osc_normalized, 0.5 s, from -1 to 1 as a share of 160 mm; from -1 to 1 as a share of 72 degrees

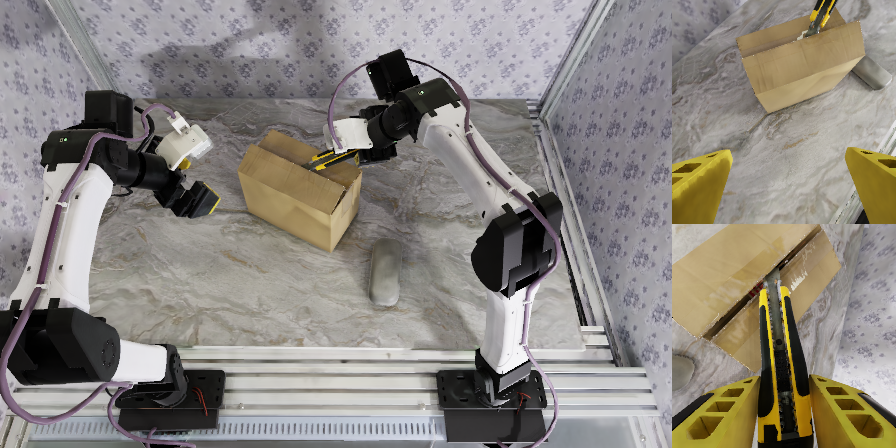R 416 -50 235, 34 43 -84, 86 21 46, 38. L 307 236 269, 39 -48 -79, -76 -65 1, 92. Camera -164 -9 923, 51 0 -86, 0 -100 0

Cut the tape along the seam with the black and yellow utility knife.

[0.002, 0.001, 0.014, 0.003, -0.001, -0.002, 0.49, 0.011, -0.047, -0.043, -0.021, -0.032, 0.023, -0.99]
